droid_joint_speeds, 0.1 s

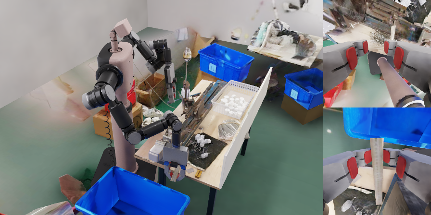R joints -64 81 -124 83 22 -100 -46, 415 -409 -18, -1 0 -100, -97 24 1, 20. L joints -133 -107 147 -113 -36 133 -80, 358 144 209, 14 -15 -98, -15 -98 13, 55. Camera 457 -1623 1346, -8 82 -56, 99 10 0

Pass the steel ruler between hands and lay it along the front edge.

[0.00, 0.00, 0.00, 0.00, 0.00, 0.00, 0.00, 0.79, 0.00, 0.00, 0.00, 0.00, 0.00, 0.00, 0.00, 0.49]
